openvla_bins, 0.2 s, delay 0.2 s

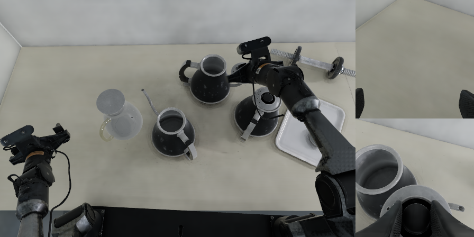R 208 -155 756, -14 -30 94, 96 -28 6, 29. L -413 51 744, -37 -43 82, 88 -45 16, 98. Camera 869, -3 -40 -92

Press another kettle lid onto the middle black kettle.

118 128 130 126 124 122 35 128 128 128 128 128 128 253
